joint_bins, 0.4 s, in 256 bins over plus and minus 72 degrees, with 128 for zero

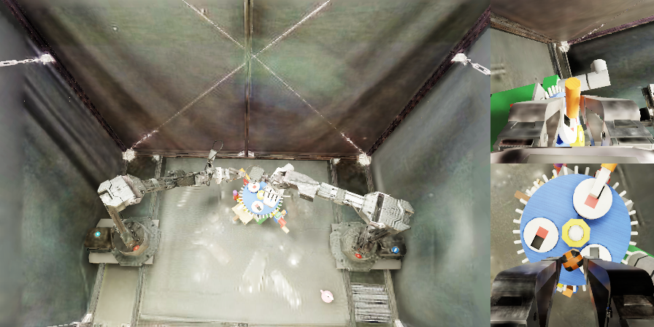R joints -25 0 9 1 65 -2, 165 -90 198, 10 24 -96, 92 -38 0, 21. L joints 41 12 36 40 -45 -98, 259 16 173, 24 -96 -17, -25 -23 94, 14. Camera -223 0 1250, 44 0 -90, 2 -100 1

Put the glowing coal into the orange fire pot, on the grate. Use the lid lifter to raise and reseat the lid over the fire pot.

128 128 128 128 128 128 0 130 127 128 129 127 127 0
